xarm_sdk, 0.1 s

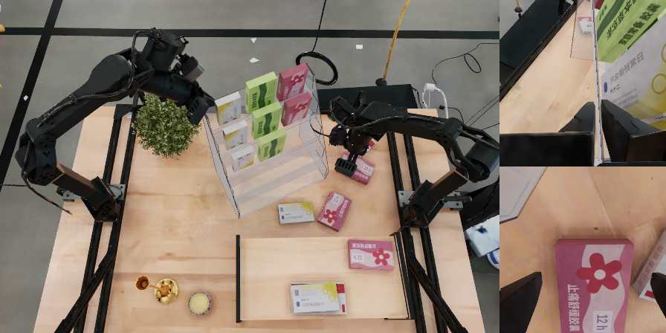R 173 -272 58, 0 0 -100, 90 -45 0, 78. L 195 126 323, 15 -71 -69, -86 -44 27, 3. Camera -291 17 1058, 39 2 -92, 2 -100 -1
right.set_servo_cartesian([172.7, -272.0, 57.7, 179.9, 0.0, 63.5])
right.set_gripper_position(835)
left.set_servo_cartesian([195.5, 126.3, 322.9, 158.5, -42.2, -48.1])
left.set_gripper_position(32)

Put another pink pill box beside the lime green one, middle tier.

right.set_servo_cartesian([173.3, -271.9, 39.0, 179.8, 0.3, 63.7])
right.set_gripper_position(850)
left.set_servo_cartesian([195.7, 126.5, 322.9, 158.7, -42.2, -48.2])
left.set_gripper_position(0)
